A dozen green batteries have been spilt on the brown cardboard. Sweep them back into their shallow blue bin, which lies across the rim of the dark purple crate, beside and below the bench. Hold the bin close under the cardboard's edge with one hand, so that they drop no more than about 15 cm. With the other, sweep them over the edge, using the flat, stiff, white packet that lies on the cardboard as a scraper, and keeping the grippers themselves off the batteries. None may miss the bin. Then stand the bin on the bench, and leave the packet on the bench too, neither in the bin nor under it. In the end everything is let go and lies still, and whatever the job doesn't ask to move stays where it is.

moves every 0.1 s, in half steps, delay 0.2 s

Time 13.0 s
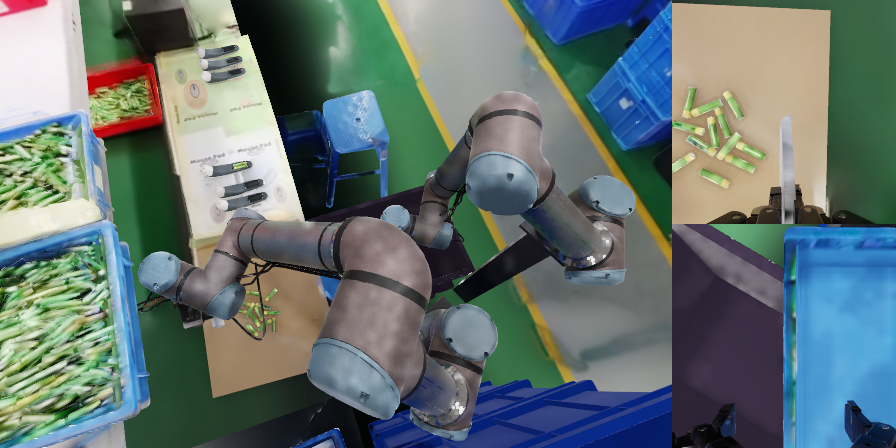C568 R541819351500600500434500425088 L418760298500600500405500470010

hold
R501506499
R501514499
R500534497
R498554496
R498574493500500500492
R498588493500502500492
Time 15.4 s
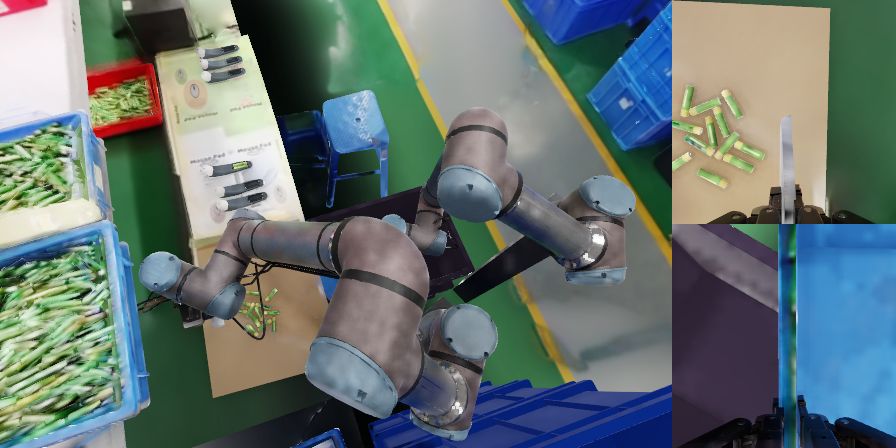C568 R541831349499600498434498425012 L418761298499600500405499470010

R493426451496536504490 L503532500
R492430437497544503490 L503522500
R493434430499550501490 L501516499
R491434425500554500490 L500510500
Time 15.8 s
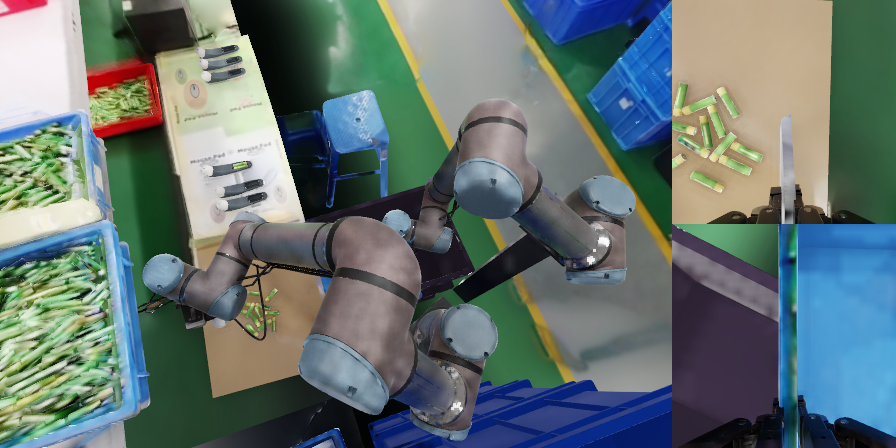C568 R540822345496600496426495433012 L418765298499600500405499470010

R491436423500556500490 L500508500
R491438425501554501490 L500506500
R493440427501554501490 L500504500
R492450440501544501490
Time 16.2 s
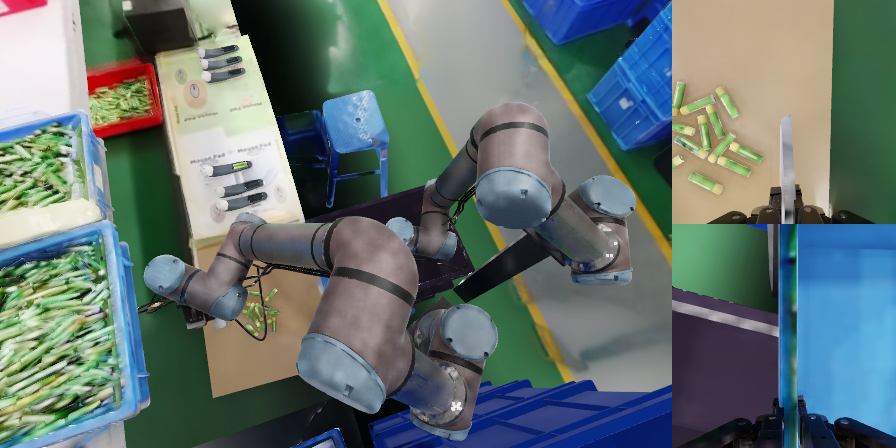C568 R539815336496600497413495451012 L418766298499600500405500470010

R494458452500534500490
R495470469500522500490
R495480482500514500490
R495488490499508501490
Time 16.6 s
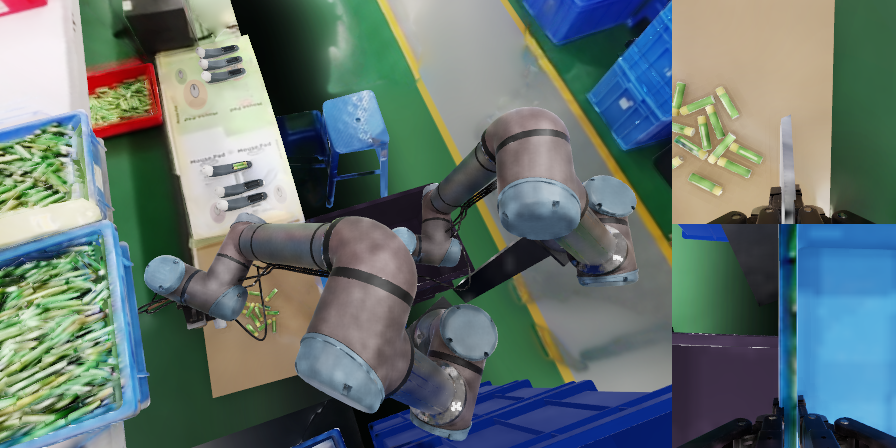C568 R539810330495600498406495466012 L418767298500600500405500470010

R496492496
R497494497
R496494499
R497494500
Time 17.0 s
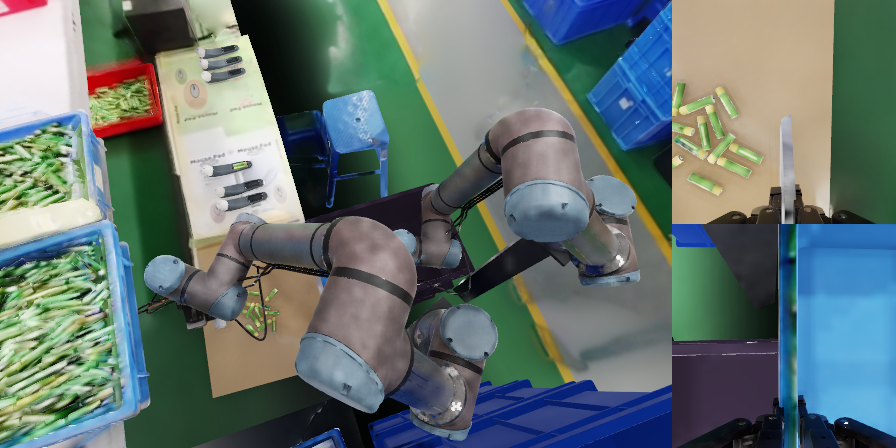C568 R538809328495600498405495470012 L418767298500600500405500470010

hold
hold
hold
hold
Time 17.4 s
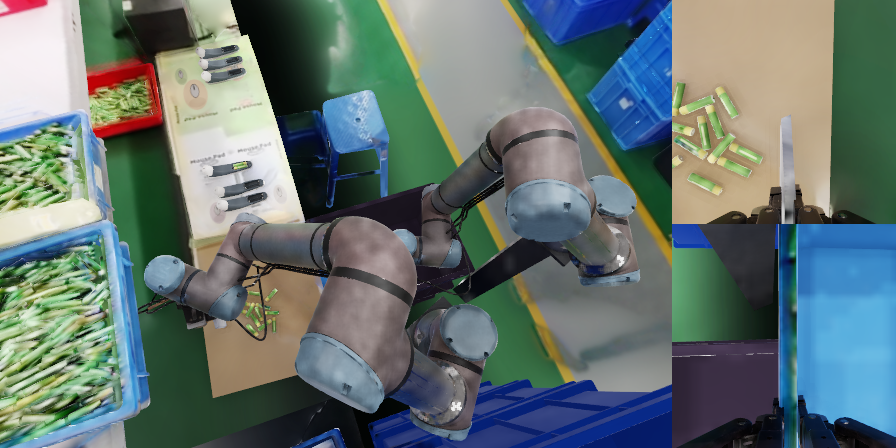C568 R538808328494600498405494471012 L418767298500600500405500470010

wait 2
L513500503
L523500507
L548500516
L566500522
L581500526
L591500527
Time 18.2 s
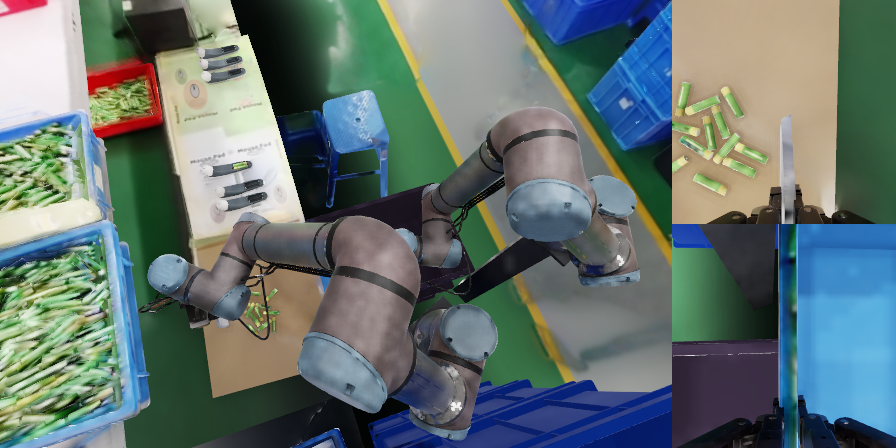C568 R538808328494600498405494470012 L421767299500600500405500470010

L595500528
L597500530
L598500531
L598500531
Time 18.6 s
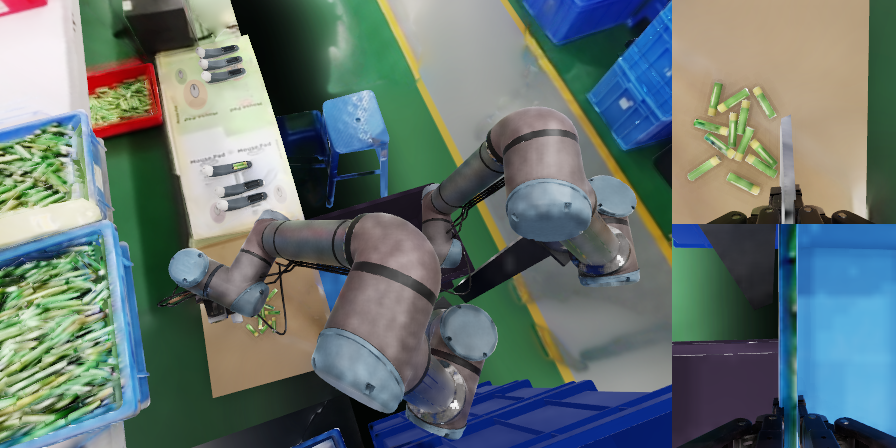C568 R538808328494600498405494470012 L431767302500600500405500470010

L598500531
L599500530
L599500530
L599500530
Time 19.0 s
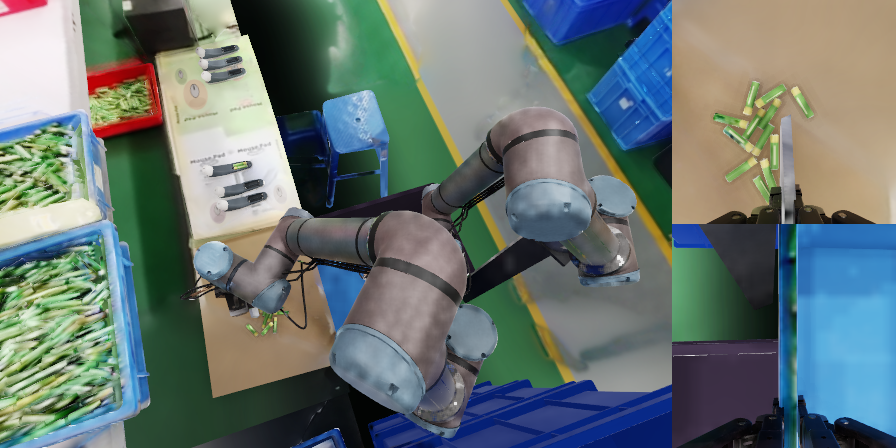C568 R538808328495600498405494470012 L444766307500600500405500470010

L599500530
L598500531
L598500531
L598500531
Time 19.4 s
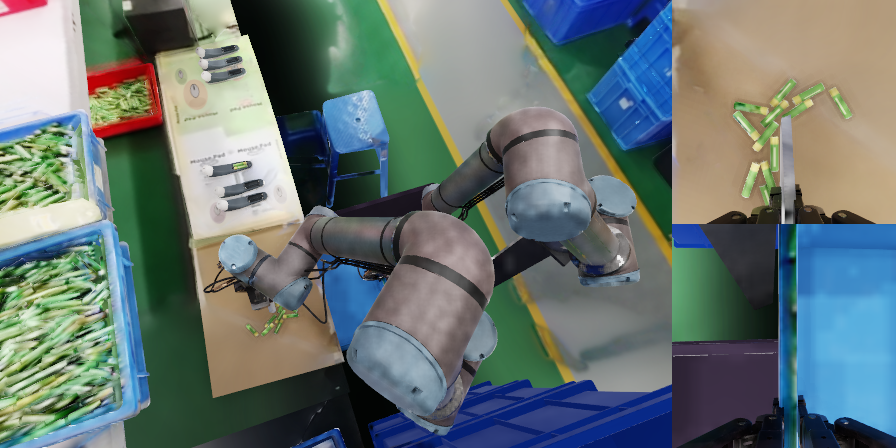C568 R538808328495600498405494470012 L454766310500600500405500470010

L599500530
L599500530
L598502528
L598502528
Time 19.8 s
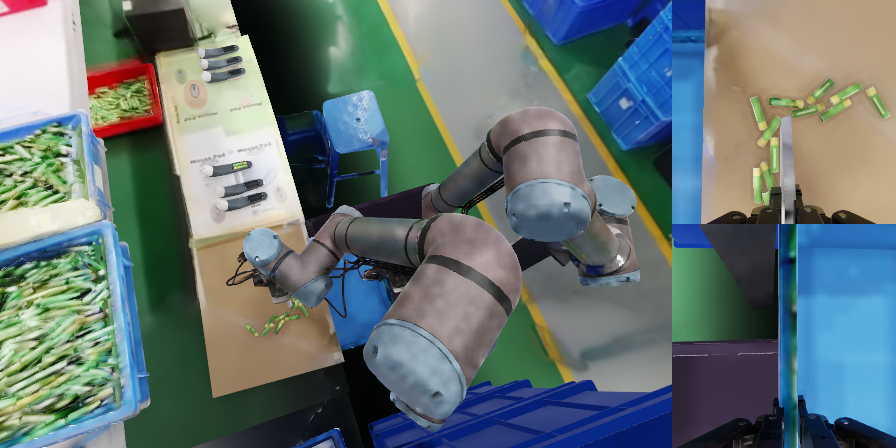C568 R538808328495600498405494471012 L466766314500600500405500470010

L598502528
L599500530
L595500528
L591500527
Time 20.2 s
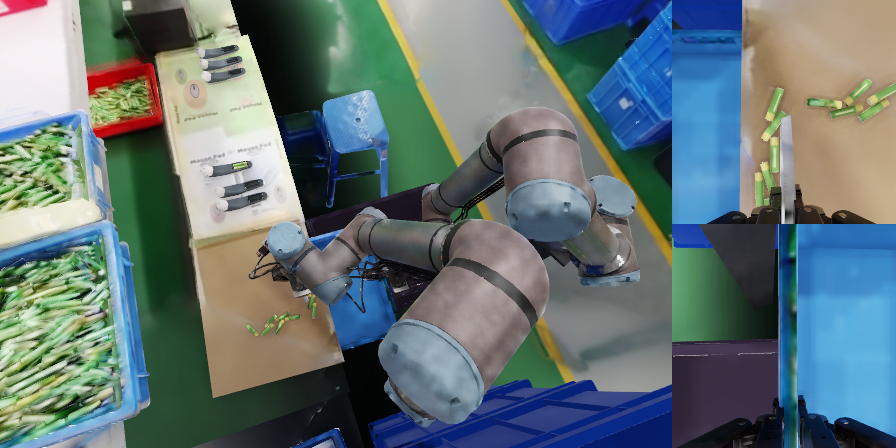C568 R538808328495600498405494471012 L478766317500600500405500470010

L574500523
L558502516
L536502511
L522502506
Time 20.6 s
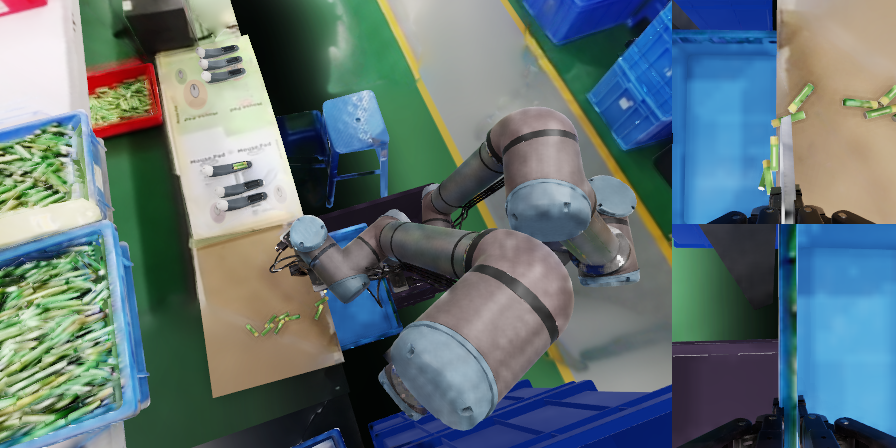C568 R538808328495600498405494471012 L490766321500600500405500470010

L511500502
L507500501
hold
hold
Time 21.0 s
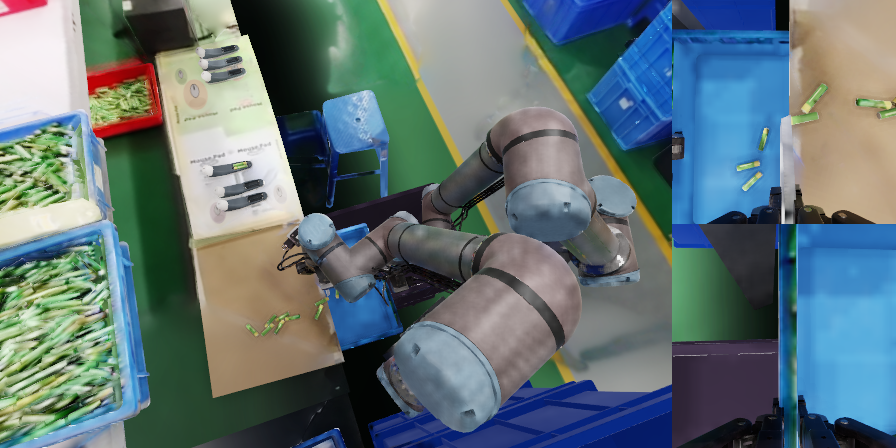C568 R538808328495600498405494471012 L492766322500600500405500470010

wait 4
L497484500
L497468500
L479450487
L460436475
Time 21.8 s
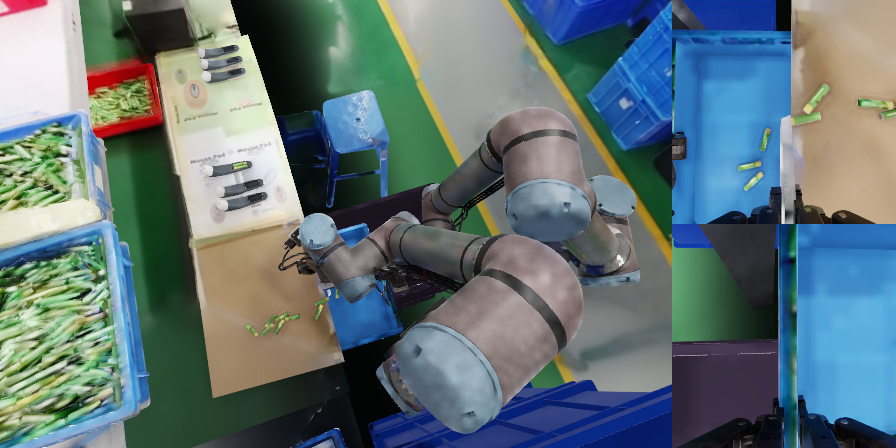C568 R538808328495600498405494471012 L492766321500600500405500470010

L419448444
L380462418500498500490
L349478396
L333490381500496500490
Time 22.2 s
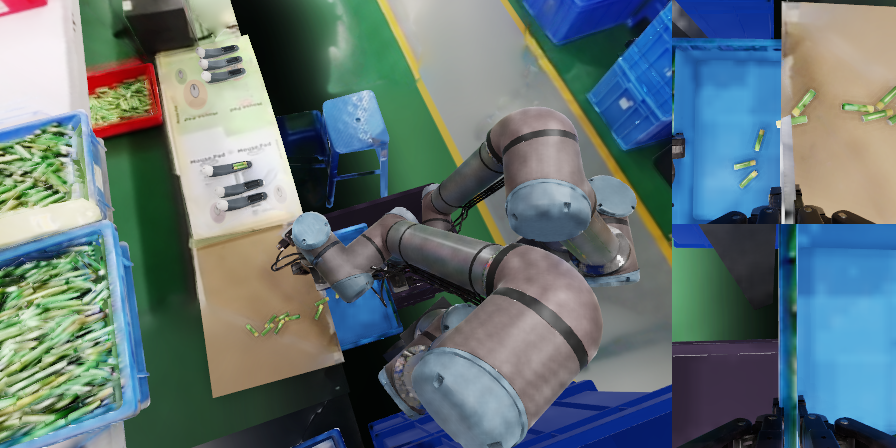C568 R538808328495600498405494471012 L486759318499600500405500470010

L324496373
L319498369500496500490
L316500366
L315502365499496499490
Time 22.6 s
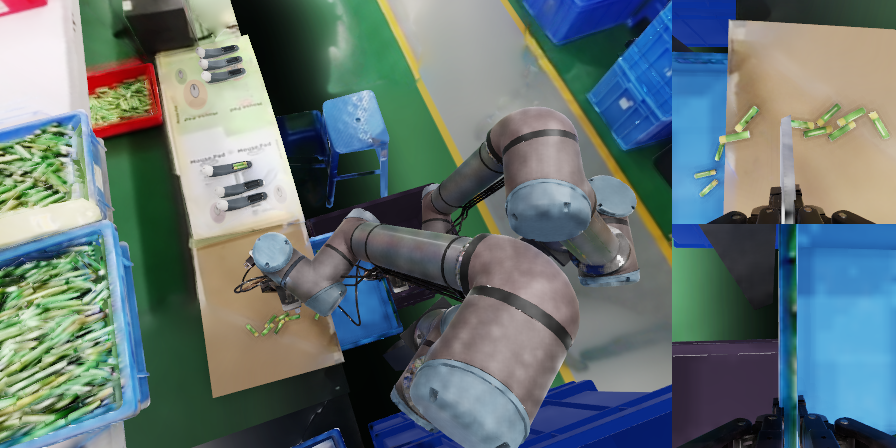C568 R538808328495600498405494471012 L469758306499600500405499468010

L322504372
L330508378499496499490
L365522402
L398534425
